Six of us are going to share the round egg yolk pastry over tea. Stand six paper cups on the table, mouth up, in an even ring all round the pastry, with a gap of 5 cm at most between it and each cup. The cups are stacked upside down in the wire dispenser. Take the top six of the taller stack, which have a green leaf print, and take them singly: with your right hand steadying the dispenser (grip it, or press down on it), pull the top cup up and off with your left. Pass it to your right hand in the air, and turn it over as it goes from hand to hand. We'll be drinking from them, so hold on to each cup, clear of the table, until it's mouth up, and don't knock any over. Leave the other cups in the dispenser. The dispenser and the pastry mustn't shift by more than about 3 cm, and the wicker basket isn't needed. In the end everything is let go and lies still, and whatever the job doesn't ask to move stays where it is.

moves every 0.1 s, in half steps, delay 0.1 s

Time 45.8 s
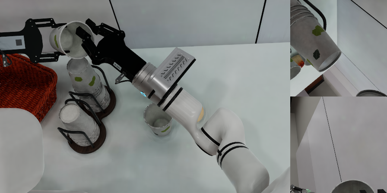C560 R449619359427464558555520581003e526621269 L438628360591534525504434575049e344590290

hold
hold
hold
hold
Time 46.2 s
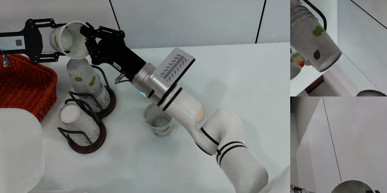C560 R449619359427463558555520581003e526621269 L438628360591534525504434575049e344590290

hold
L500500498500500500514
R502496498 L498500498500500500514
R519490489500498498498 L471488490500500500512
R539486479 L443480486
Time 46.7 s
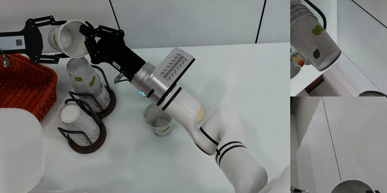C560 R450617358427462557554521582003e528621268 L437627359591533524505434575062e343590289

R541494485500498496498 L443484490
R547510479499492492498e552480495 L449488489
R556516468499486486498 L447486488
R570520467501486484498 L439484488
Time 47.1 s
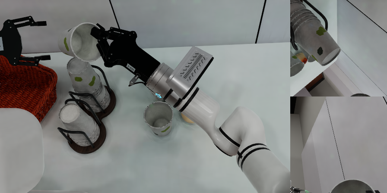C560 R457616354424465554551520584003e535619266 L428623356591533524505434575062e340587286

R543512481501492490498 L459494493
R533528482499494486498 L482500499527508508500
R540540471497490484498 L496502500551518515500
R556550470497490480498 L498504500557520518500
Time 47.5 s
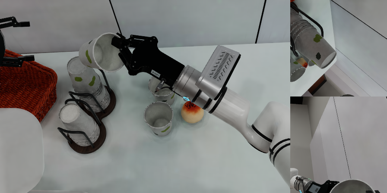C560 R468621349417473548546516588003e544613266 L422621355591533525513421560062e338586283

R537534480497494486498 L498506498535514512500
R535532480497496484498 L498504498537514510500
R542542471495496480498 L498504500553520514500
R556550470492496476498 L500502500557522516500
